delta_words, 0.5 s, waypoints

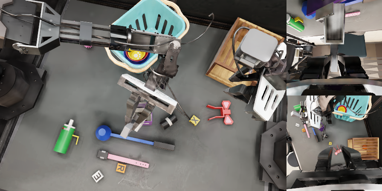R 193 449 158, -44 86 25, 48 -1 88, 33. L -37 529 81, -44 48 -76, 87 2 -49, 15. Camera 700, -1 96 29, 100 1 0

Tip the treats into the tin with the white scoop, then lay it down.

R right 0 tipaway 0 open 1 L left 4 down 6 near 9 tipaway 8 tipright 5 close 15
